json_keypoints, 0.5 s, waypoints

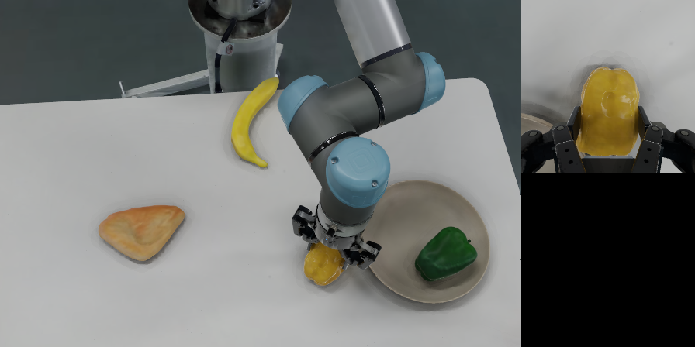R 611 277 38, 1 0 -100, -33 -94 0, 62. Camera 962 214 970, -45 -7 -89, -18 98 1
{"arm": {"points": [610.3, 277.4, 158.2, 624.5, 315.8, 38.3, 597.6, 238.6, 38.2]}}

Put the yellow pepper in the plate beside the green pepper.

{"arm": {"points": [607.9, 279.0, 176.7, 615.1, 298.2, 56.8, 602.0, 260.1, 56.7]}}
